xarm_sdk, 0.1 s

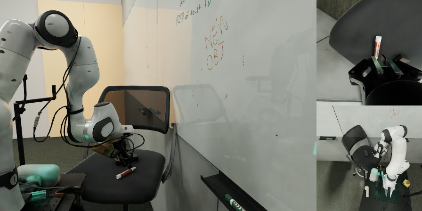R 389 312 46, 26 26 -93, -72 69 0, 32. Camera 499 -649 505, 4 99 -17, 100 -5 0
arm.set_servo_cartesian([388.6, 311.5, 46.2, -179.8, 21.6, -133.6])
arm.set_gripper_position(312)

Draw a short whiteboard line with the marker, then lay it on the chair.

arm.set_servo_cartesian([392.6, 314.9, 102.3, -180.0, 22.3, -133.7])
arm.set_gripper_position(692)
